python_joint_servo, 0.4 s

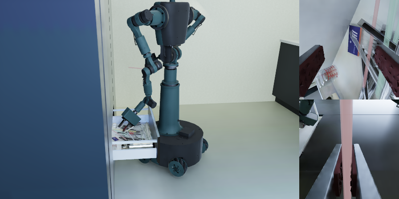R joints 123 -125 131 52 32 -109 -22, 305 2 419, -28 96 0, -1 0 100, 5. L joints -68 -101 117 -34 85 66 -76, 198 439 76, 33 66 -68, -17 -67 -73, 51. Base. Camera -980 1770 943, 54 -77 -34, -82 -57 0
right.servo_j([2.155, -2.178, 2.294, 0.908, 0.563, -1.910, -0.381])
right.gripper.move(0.005)
left.servo_j([-1.192, -1.758, 2.039, -0.598, 1.490, 1.155, -1.334])
left.gripper.move(0.051)
base.move(0.000, 0.000, 0.000)

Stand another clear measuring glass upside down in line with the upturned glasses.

right.gripper.move(0.003)
left.servo_j([-1.192, -1.812, 1.976, -0.837, 1.409, 1.014, -1.729])
